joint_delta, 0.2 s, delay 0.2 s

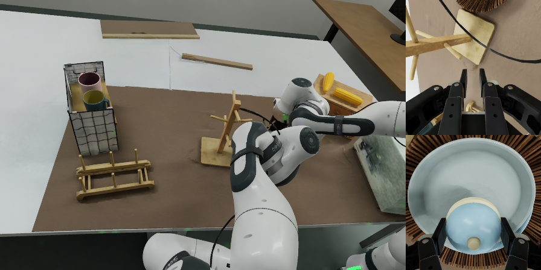R joints 4 21 32 -104 -12 120 9, 518 -27 92, 0 0 -100, 54 -84 0, 66. L joints -19 -44 -25 -154 12 134 31, 359 165 229, 54 12 -83, -81 -20 -55, 21. Camera -212 522 966, 64 -21 -74, -11 -98 18

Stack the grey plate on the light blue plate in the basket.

R501502499503501497498460 L501491494502493485513499
